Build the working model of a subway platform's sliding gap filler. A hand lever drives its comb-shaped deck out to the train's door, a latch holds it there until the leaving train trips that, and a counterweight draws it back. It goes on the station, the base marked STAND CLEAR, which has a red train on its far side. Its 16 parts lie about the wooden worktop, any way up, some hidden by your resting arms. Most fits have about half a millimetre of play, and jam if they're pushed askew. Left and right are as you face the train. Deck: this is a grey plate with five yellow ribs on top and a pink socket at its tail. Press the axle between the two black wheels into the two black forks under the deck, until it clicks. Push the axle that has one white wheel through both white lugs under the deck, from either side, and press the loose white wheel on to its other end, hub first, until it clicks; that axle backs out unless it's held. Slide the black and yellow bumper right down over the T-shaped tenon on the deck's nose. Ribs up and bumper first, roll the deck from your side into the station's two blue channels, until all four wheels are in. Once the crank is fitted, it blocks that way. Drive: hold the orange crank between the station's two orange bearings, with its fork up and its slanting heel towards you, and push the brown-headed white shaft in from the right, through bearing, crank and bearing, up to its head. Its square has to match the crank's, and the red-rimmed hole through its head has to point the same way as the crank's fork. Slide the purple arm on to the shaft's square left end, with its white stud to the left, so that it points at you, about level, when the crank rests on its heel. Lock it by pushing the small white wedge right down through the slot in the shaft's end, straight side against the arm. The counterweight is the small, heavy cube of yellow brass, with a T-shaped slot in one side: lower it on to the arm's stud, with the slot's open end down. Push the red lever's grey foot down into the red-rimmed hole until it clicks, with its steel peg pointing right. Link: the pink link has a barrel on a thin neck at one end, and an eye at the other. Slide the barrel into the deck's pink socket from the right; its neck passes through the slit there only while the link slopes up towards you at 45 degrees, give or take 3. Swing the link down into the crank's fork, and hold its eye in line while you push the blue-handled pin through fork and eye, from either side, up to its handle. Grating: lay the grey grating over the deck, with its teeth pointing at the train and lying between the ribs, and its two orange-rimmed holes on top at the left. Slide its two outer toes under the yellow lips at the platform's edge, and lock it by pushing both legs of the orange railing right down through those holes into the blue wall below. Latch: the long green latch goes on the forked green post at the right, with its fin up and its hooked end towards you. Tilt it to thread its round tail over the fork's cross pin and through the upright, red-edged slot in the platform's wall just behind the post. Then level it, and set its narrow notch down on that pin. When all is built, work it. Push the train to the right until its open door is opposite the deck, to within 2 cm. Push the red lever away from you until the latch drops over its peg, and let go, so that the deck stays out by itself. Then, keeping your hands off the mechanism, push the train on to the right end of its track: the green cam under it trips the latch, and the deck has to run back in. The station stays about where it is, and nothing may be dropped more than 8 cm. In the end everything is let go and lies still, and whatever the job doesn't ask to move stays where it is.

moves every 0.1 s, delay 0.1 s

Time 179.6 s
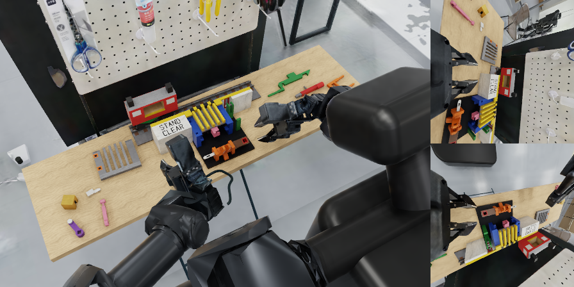C555 R533723420442580518480465592035e636683373 L469715391455552573583495555037e454664279

R503500498496501505500 L478495492496498498500
R500497496494500509500 L474501486493498495500
R501497497494501510500e506507481 L465499483492498495500
R502501498496502506500e503506486 L479497491496499497500
R500502495495501506500 L478498491496498498500
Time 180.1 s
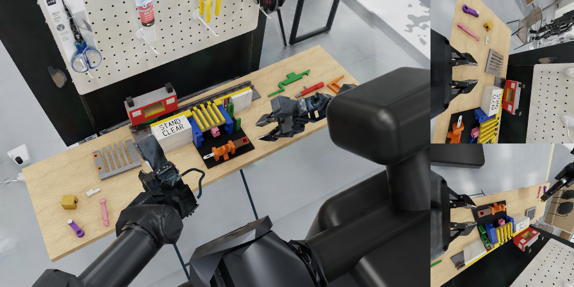C555 R533722419432572512486470594035e640685367 L457715385458564564581494559037e448653274

R499499496494500509500 L474503486493498495500
R501498497493501510500 L464501484492498495500
R502501498496501506500 L476499491495499498500
R501500498496501506500 L476500491495498498500
R500498496494501509500 L474505486493498495500
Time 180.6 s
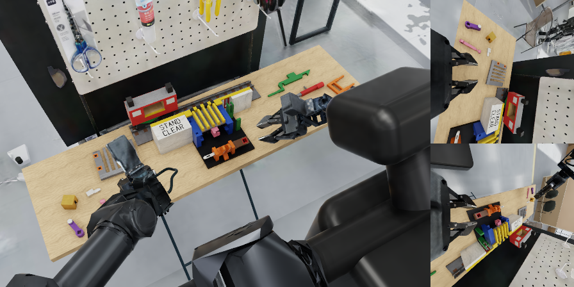C555 R533721417422563507490477597035e641687361 L446717378462574555579495561037e445645271

R501499497493501510500 L464504483492497495500
R501501497495501506500 L477501490495498497500
R501500498496501506500 L477502491496498498500e500498498
R499497496495501509500 L475507487493498495500e500499500
R501500497493501510500 L467510482491497494500
